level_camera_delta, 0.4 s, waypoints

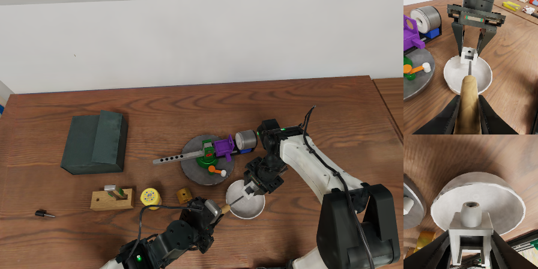R 153 725 210, -26 94 -22, 61 -1 -79, 35. L 37 660 119, 72 45 53, 65 -15 -74, 18. Camera 819, -1 88 48, 100 1 0

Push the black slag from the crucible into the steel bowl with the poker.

R500500500500499501488 L500497504500497499486
